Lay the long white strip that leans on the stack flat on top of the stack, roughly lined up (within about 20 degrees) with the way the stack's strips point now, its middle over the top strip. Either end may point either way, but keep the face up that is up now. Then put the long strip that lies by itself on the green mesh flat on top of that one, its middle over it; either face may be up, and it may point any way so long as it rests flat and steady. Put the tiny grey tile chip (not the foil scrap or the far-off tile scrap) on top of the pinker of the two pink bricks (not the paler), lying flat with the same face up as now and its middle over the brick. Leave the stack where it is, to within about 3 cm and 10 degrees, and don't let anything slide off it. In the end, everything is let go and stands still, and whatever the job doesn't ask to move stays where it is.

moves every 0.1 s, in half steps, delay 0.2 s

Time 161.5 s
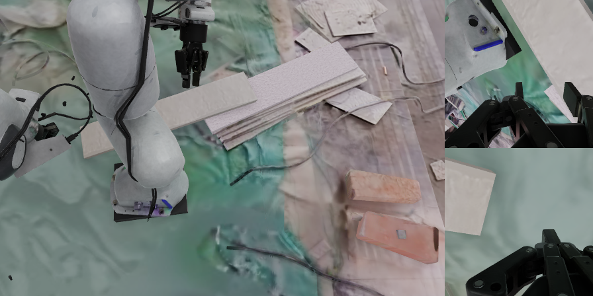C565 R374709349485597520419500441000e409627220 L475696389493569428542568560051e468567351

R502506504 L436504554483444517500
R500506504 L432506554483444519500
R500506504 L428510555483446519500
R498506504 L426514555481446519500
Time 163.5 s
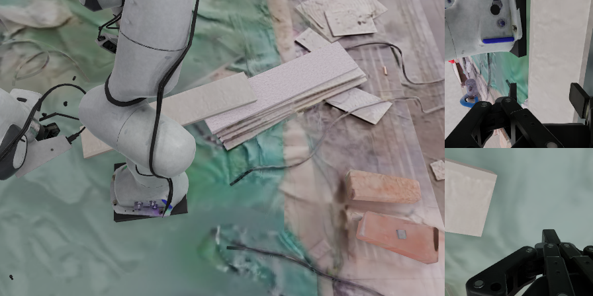C565 R375710349485597520419500441000e409628220 L449705393532550419497586552061e474585380

L502494496
L502494496
L502494496
L502494496
L504494496
L504494496
L504494496
L504494496
L502494496
L502496496
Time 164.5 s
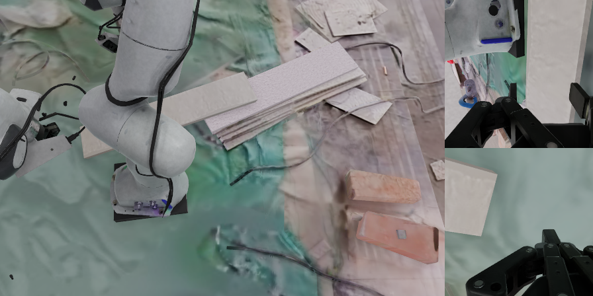C565 R375710349485597520419500441000e409628220 L449706394532550419497585552061e475585381

L500498496
hold
hold
hold
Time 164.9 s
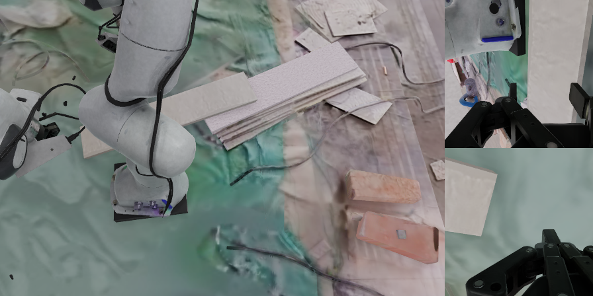C565 R375710349485597520419500441000e409628220 L450705394532550420497585552061e474584380

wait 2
L500522500
L504544500
L508564501498502502500
L512578501
L512582497
